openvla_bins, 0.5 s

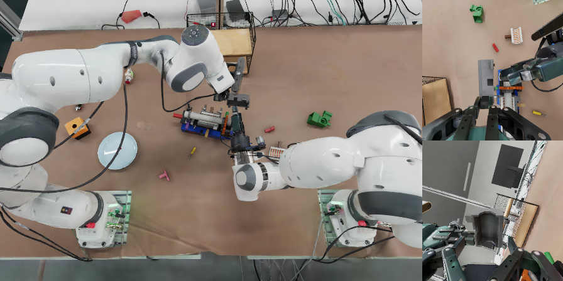R 101 -122 931, -8 -97 24, 29 21 93, 82. L 57 -184 905, 29 23 93, -21 96 -17, 16. Camera 1055, -2 -33 -94

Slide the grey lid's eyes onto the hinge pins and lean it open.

128 129 128 128 128 128 250 129 128 129 128 128 128 1
